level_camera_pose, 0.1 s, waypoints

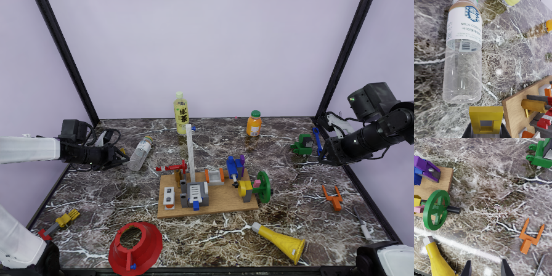R 323 431 409, -21 88 42, 96 10 28, 26. L -308 563 537, 60 65 46, 76 -64 -9, 25. Camera 653, -1 65 76, 100 1 0
R581608352479588542596510528026 L423641384560565546576436491025

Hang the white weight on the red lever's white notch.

L429640382575547546566447447013
